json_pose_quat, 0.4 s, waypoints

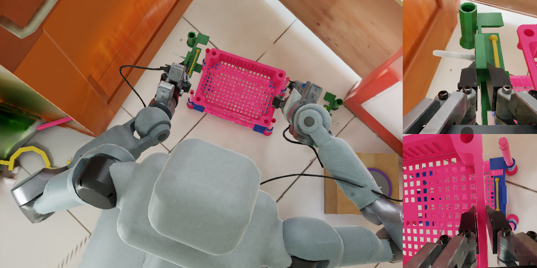R 418 -90 255, 31 32 -90, 5 -95 -32, 11. L 416 211 283, 82 2 -57, 3 -100 1, 10. Camera 1 -3 1792, 15 6 -99, 37 -93 0
{"right": {"position": [0.418, -0.090, 0.255], "rotation": [0.162, -0.974, -0.001, -0.160], "gripper": 0.011}, "left": {"position": [0.416, 0.211, 0.283], "rotation": [0.004, -0.885, -0.013, -0.465], "gripper": 0.010}}

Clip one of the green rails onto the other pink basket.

{"right": {"position": [0.433, -0.089, 0.254], "rotation": [0.148, -0.976, 0.009, -0.157], "gripper": 0.000}, "left": {"rotation": [0.004, -0.885, -0.014, -0.465], "gripper": 0.000}}
